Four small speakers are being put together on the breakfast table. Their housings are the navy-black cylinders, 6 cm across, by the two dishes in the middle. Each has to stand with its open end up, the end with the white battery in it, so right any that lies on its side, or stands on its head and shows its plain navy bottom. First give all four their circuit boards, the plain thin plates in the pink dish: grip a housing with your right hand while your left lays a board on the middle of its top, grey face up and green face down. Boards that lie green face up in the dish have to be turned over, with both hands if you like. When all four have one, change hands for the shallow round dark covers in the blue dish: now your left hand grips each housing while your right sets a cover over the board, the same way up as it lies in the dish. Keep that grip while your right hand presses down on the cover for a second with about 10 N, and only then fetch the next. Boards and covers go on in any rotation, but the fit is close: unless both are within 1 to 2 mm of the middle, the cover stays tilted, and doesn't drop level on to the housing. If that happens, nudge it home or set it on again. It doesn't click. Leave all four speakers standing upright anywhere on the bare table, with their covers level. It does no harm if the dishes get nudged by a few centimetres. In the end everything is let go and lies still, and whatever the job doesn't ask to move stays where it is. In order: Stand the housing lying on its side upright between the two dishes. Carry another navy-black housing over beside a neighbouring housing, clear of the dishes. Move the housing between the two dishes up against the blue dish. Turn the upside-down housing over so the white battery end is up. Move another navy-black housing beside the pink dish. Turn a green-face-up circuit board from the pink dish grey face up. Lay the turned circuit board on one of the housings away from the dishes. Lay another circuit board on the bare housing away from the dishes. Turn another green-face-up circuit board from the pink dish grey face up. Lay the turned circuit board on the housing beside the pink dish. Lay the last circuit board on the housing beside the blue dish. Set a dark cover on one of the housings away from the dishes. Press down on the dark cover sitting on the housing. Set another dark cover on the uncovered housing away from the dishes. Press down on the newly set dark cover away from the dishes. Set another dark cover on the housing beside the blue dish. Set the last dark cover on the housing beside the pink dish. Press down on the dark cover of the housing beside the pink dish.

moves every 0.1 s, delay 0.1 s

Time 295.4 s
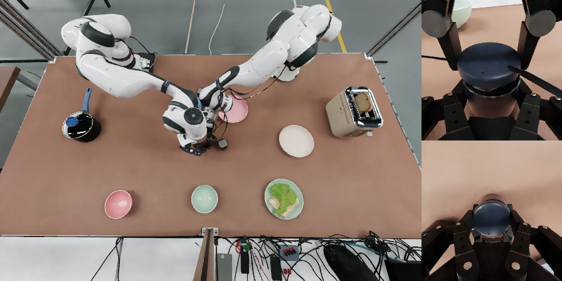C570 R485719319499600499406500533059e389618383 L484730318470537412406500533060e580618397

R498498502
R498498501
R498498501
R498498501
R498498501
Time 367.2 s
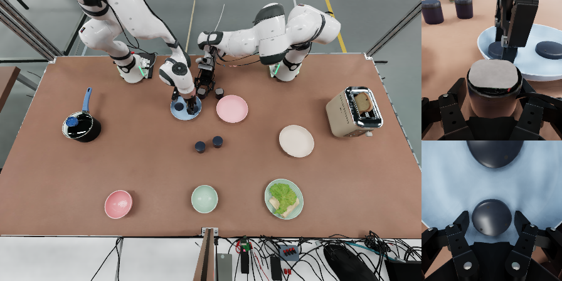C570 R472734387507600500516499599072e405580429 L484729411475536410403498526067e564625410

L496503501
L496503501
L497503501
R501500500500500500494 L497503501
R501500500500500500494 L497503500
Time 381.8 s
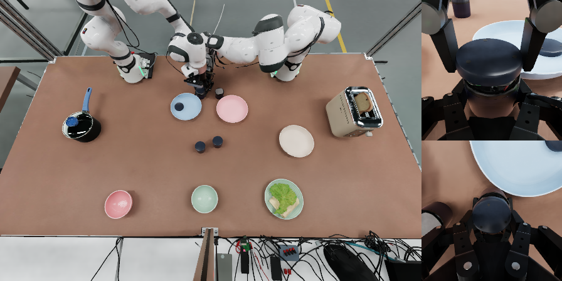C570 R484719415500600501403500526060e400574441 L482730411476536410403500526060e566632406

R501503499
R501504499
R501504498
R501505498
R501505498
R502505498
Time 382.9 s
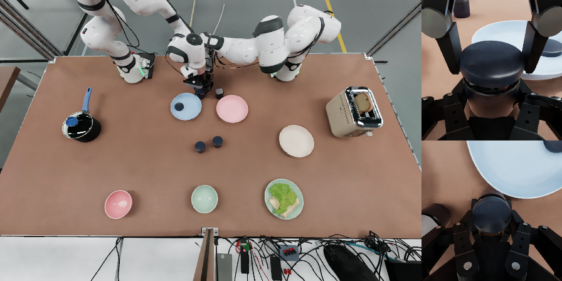C570 R483719414500600500403500526060e400574441 L482730411476537410404500526060e566633406

R503504499
R503504499
R503504499
R503504499
R502504499
R502504499
R502504499
R502504499
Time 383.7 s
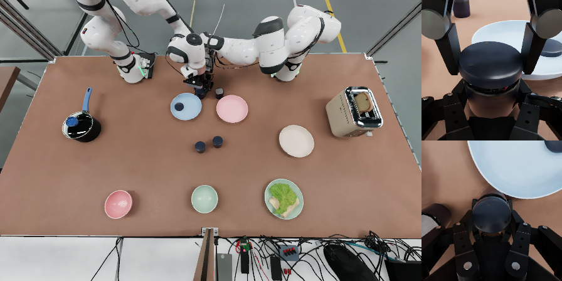C570 R483720414500600500403500526060e400574441 L482730411476537410403500526060e566633405

R502503499
R502502499
R502502499
R502501499
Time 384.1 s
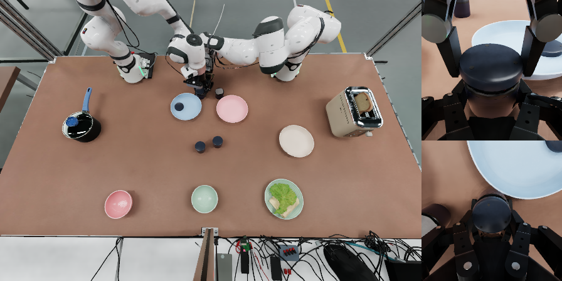C570 R483721414500600501403500526060e401574441 L482730411476537410403500526060e566633405

R502501499
R502501499
R502501499
R502501499
R502501499
R502501499
R502501499
R502500499
R502500499
R502499499
R501499499
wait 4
R499500499
hold
hold
hold
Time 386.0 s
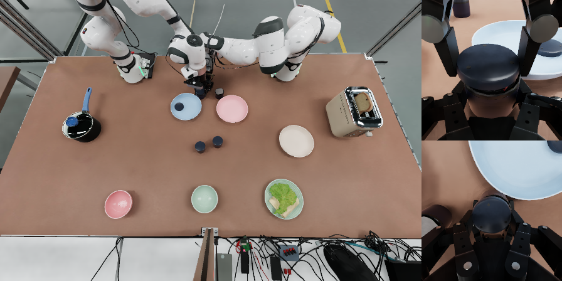C570 R484721414500600500403500526060e401575440 L482730411476537410403500526060e566633405

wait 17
R500500500
R500501500
R500502500
R500503500
R500503500
R500504500
R500504500
R501504500
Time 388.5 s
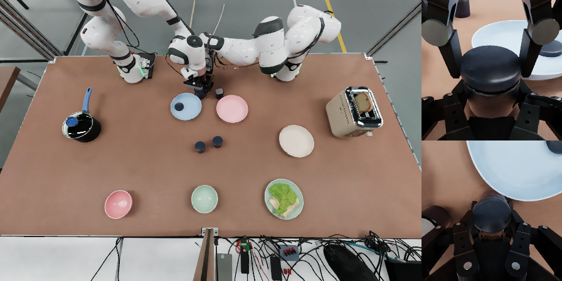C570 R483721414500600501403499526060e402575440 L482730411476537410403500526060e566633405

R501504500
R502504499
R502504499
R502504499
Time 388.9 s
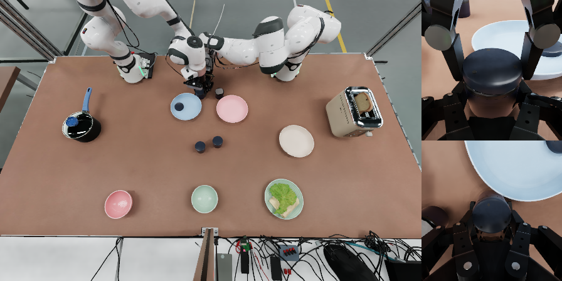C570 R483722414499600501403499526060e402575440 L482730411476537410403500526060e566633405

R503504499
R503503499
R503503499
R503503499
R503503499
R503503499
R503503499
R502503499
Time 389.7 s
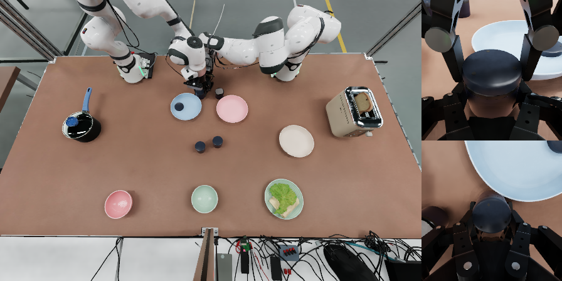C570 R483722414500600501403499526060e402575440 L482730411476537410403500526060e566633405

R502503499
R501503499
R501502499
R501502499
R501502499
R501502499
R501502499
R501502499
R501502499
R501502499
R501502499
R501502499500500499520
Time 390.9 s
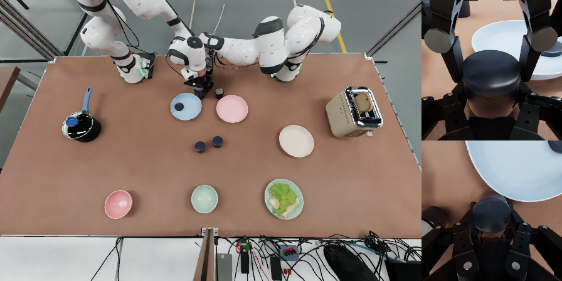C570 R483723414500600501403499525060e402575440 L482730411476537410403500526060e566633405

R501502499500500499520
R501502499500500499520
R499502500500500500510
R498499500
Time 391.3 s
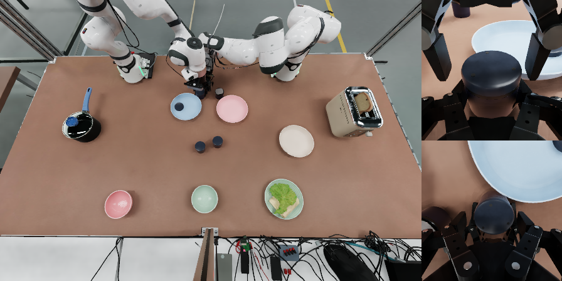C570 R484724414501600501403501525079e403576439 L482730411476537410403500526060e566633405

R498496500
R499494500
R499494499
R499494499
R499494499
R499494500
R499494500
R498494500
R498493500
R498492500
R498487499
R497482499
R496477499
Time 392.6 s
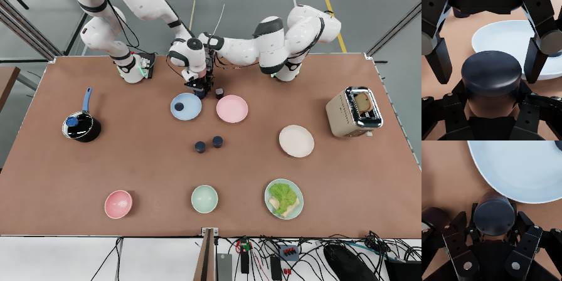C570 R484724413501600501403501525079e403576439 L482730411476537410403500526060e566633405

R495473500
R493473502
R492474503
R492479504
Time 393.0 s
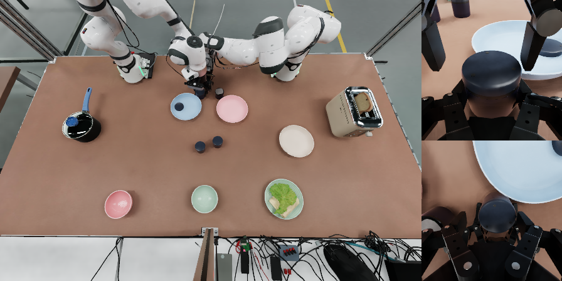C570 R485720412502600500403502525079e402575440 L482730411476537410403500526060e566633405

R492484505
R492488505501500502460
R492490506501500502460
R493490505501501501460
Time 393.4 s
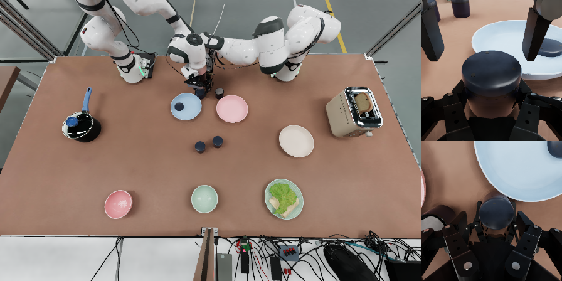C570 R485718412501600500403501525061e400574441 L482730411476537410403500526060e566633405

R494492504501501501467
R494492504501501501484
R494493504501501501490
R494493504
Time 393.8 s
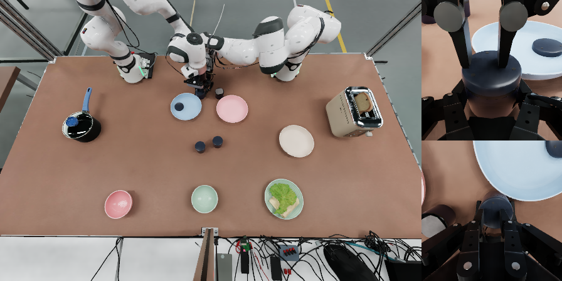C570 R484718412501600500403501525028e400574441 L482730411476537410403500526060e566633405

R494493504
R494493504
R494493504
R494493504
R495493504
R496494504
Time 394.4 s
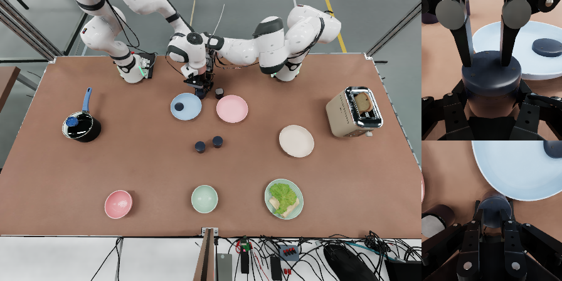C570 R484717413500600500403500525028e399573441 L482730411476537410403500526060e566633405

R497497503
R498499502
R499503501
R500505500
